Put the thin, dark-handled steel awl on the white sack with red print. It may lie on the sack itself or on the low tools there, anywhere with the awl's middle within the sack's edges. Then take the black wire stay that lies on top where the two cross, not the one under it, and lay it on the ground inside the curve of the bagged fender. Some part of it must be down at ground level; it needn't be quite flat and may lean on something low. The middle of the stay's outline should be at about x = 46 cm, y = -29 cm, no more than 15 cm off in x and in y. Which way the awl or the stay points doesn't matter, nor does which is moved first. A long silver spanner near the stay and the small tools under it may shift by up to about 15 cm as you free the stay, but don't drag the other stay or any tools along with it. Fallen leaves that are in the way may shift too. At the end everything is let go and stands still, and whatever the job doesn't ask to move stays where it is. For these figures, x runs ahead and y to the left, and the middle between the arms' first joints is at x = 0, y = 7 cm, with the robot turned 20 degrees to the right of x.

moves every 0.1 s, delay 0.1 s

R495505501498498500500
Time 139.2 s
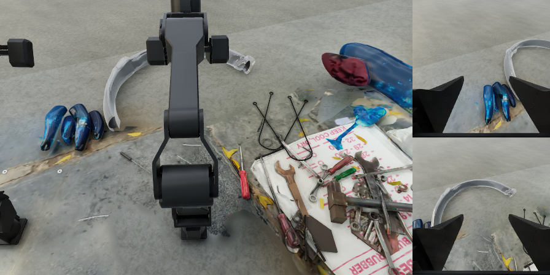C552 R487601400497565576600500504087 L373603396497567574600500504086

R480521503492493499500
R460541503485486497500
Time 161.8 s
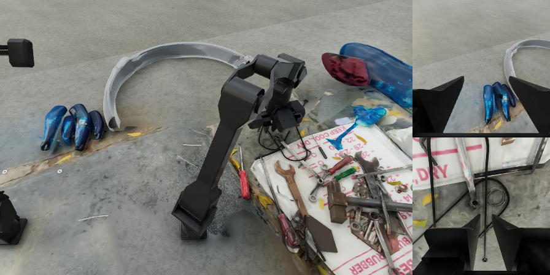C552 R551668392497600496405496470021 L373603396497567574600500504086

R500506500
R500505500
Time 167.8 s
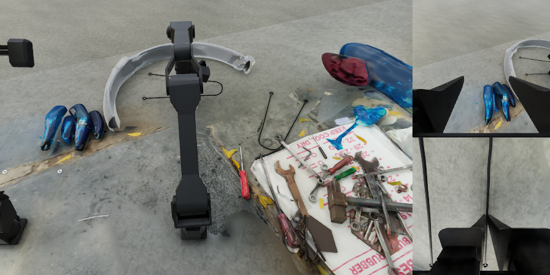C552 R480664427501600494504494400002 L373603396497567574600500504086

R500504500
R500505500
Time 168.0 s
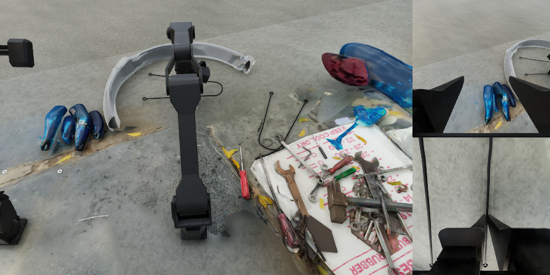C552 R480665427501600494504494400002 L373603396497567574600500504086

R500504501
R500505500
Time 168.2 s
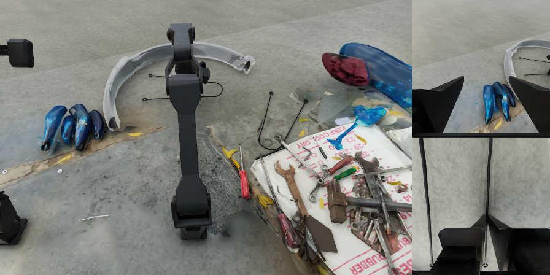C552 R480666427501600495504495400002 L373603396497567574600500504086

R500505500
R500505499
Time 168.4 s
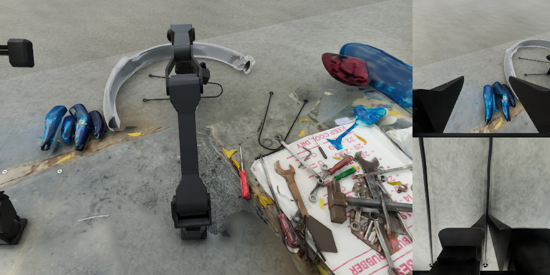C552 R480667427501600495504495400002 L373603396497567574600500504086

R500505500
R500500500
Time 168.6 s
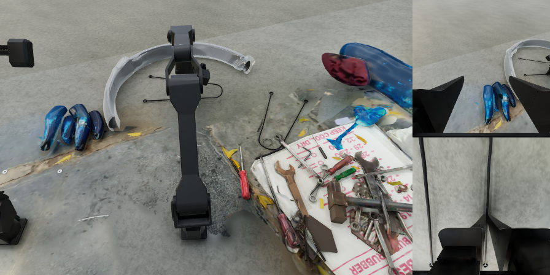C552 R480667427501600495504495400002 L373603396497567574600500504086

R500500500
hold
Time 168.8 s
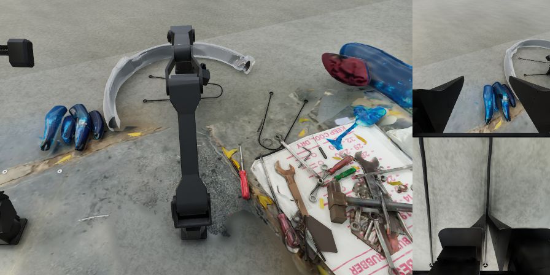C552 R480667427501600495504495400002 L373603396497567574600500504086

hold
hold
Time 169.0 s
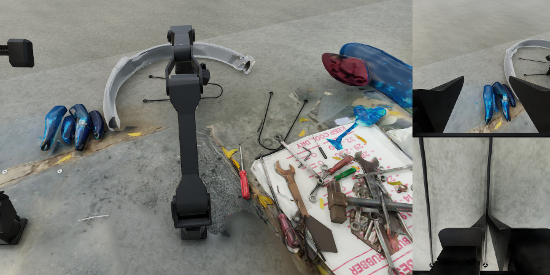C552 R480667427501600495504495400002 L373603396497567574600500504086

R500499500
R500498500
R500498501501500500528
R500498500500500500528
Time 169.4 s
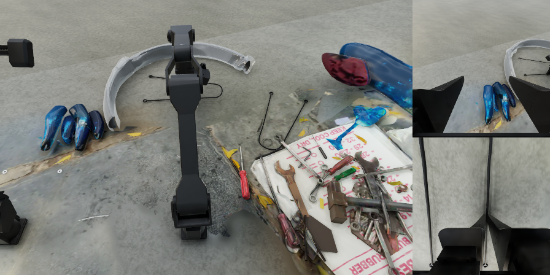C552 R480667427501600495504495400005 L373603396497567574600500504086

R500498499500500500522
R500496500
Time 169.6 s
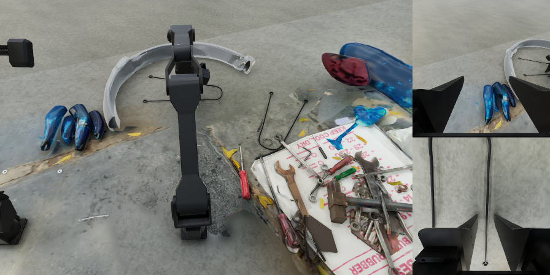C552 R480667428501600495504495400031 L373603396497567574600500504086

R500488500
R500479500
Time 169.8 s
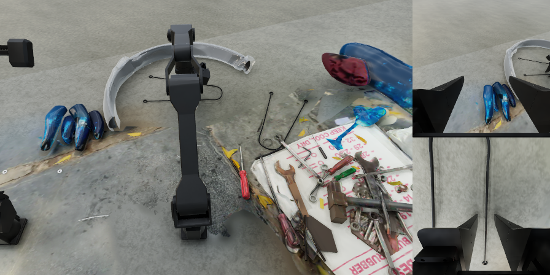C552 R480665428501600496504496400030 L373603396497567574600500504086

R501469490500500500540
R502462481500500500540
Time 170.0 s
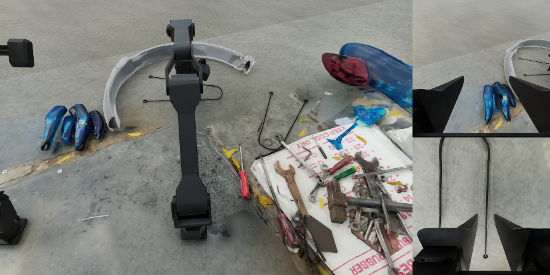C552 R480661427501600495504495400037 L373603396497567574600500504086

R503462472500500500540
R503466465499500500521
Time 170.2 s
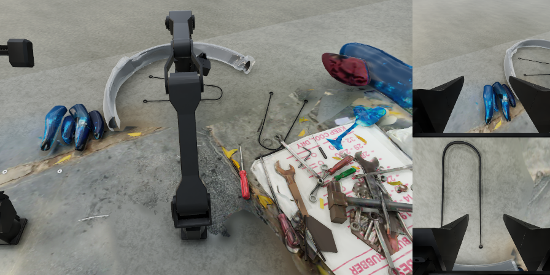C552 R480653423501600495504495400073 L373603396497567574600500504086

R504471461499500500507
R504472461
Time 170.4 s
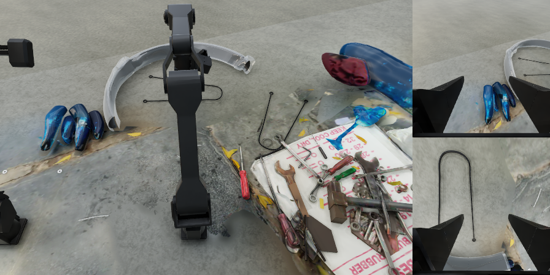C552 R481646416501600495504495400086 L373603396497567574600500504086

R502483476
R500495491
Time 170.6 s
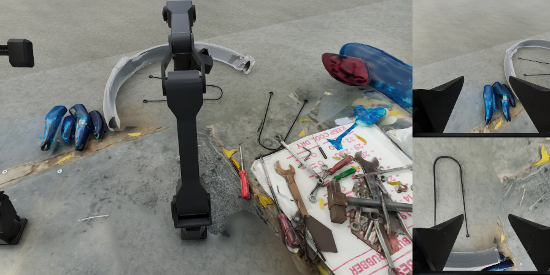C552 R482640408501600495504495400086 L373603396497567574600500504086

hold
hold
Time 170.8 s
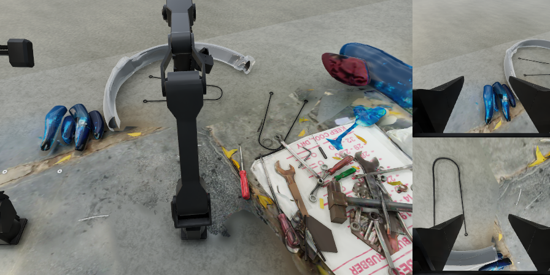C552 R482640408501600495504495400086 L373603396497567574600500504086

hold
hold
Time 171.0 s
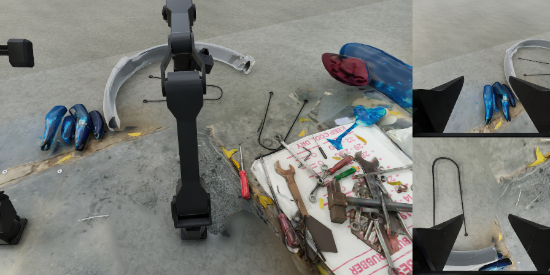C552 R482640408501600495504495400086 L373603396497567574600500504086

hold
hold
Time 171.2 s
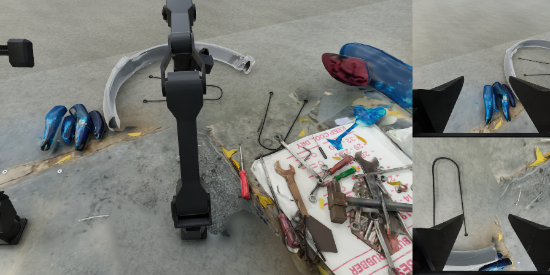C552 R482640408501600495504495400086 L373603396497567574600500504086

hold
hold
